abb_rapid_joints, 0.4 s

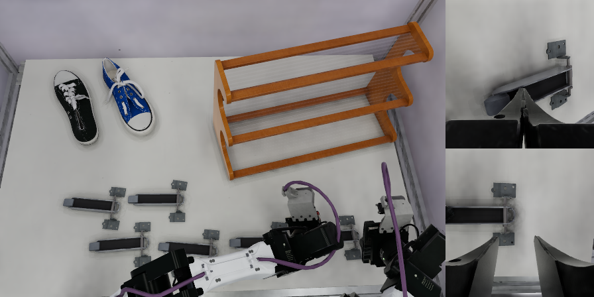R joints -45 41 30 -43 -28 -38, 175 -394 92, 68 -3 -73, 2 -100 6, 47. L joints -74 141 111 -18 -24 -69, 207 -284 32, 56 -50 -67, -11 -84 53, 0. Camera 7 2 1003, 41 -5 -91, -4 -100 4
T_ROB_R: MoveAbsJ [-44.6,41.4,29.6,-43.0,-27.6,-38.3], vmax, fine, tool0;
T_ROB_R: g_MoveTo 46.5;
T_ROB_L: MoveAbsJ [-74.5,140.9,111.2,-17.6,-23.8,-68.6], vmax, fine, tool0;
T_ROB_L: g_MoveTo 0.0;

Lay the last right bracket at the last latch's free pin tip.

T_ROB_R: MoveAbsJ [-41.7,41.0,34.5,-49.6,-28.4,-37.2], vmax, fine, tool0;
T_ROB_R: g_MoveTo 46.7;
T_ROB_L: MoveAbsJ [-74.5,139.6,111.9,-14.2,-24.4,-69.3], vmax, fine, tool0;
